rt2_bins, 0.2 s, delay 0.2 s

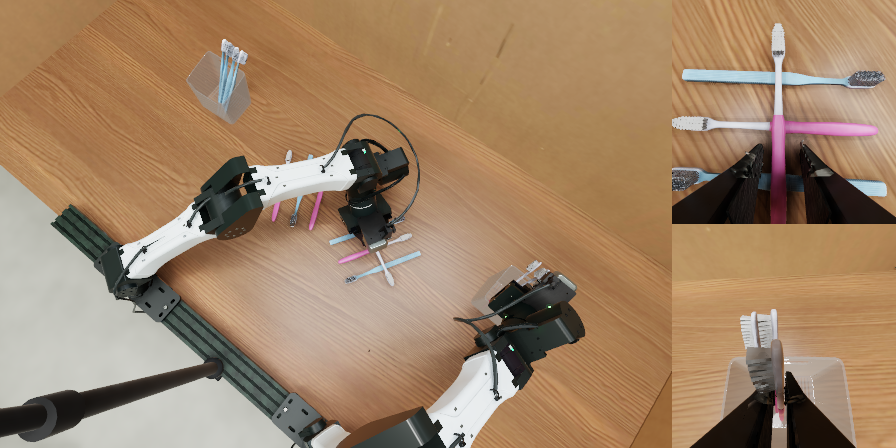R 470 -393 131, 74 -4 -67, -6 -100 -1, 5. L 392 -82 14, -29 -48 -83, -87 50 1, 35. Camera 170 -147 946, 21 15 -97, 62 -79 1

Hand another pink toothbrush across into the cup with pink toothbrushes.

0 128 128 128 128 128 128 255 128 128 125 128 127 130 165
